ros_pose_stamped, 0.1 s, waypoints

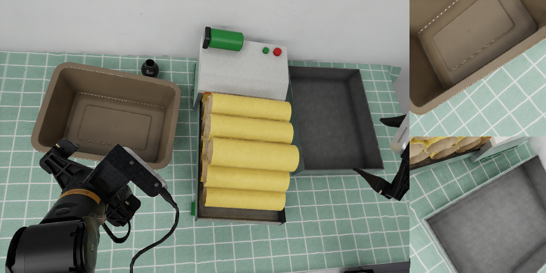R 283 -202 281, 53 17 -83, 78 -47 40, 99. L 266 289 234, 53 -1 -85, -61 -70 -37, 100. Camera 156 206 733, 31 -19 -93, -7 -98 17
right_pose: {position: {x: 0.2835, y: -0.2019, z: 0.2813}, orientation: {x: 0.810, y: 0.508, z: 0.284, w: 0.072}}
right_gripper: {position: 0.0993}
left_pose: {position: {x: 0.2658, y: 0.2888, z: 0.2341}, orientation: {x: -0.885, y: 0.375, z: -0.257, w: 0.102}}
left_gripper: {position: 0.0996}

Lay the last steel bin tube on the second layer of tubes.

right_pose: {position: {x: 0.2827, y: -0.2063, z: 0.2840}, orientation: {x: 0.809, y: 0.504, z: 0.294, w: 0.067}}
right_gripper: {position: 0.0998}
left_pose: {position: {x: 0.2652, y: 0.2888, z: 0.2335}, orientation: {x: -0.885, y: 0.376, z: -0.256, w: 0.102}}
left_gripper: {position: 0.0998}
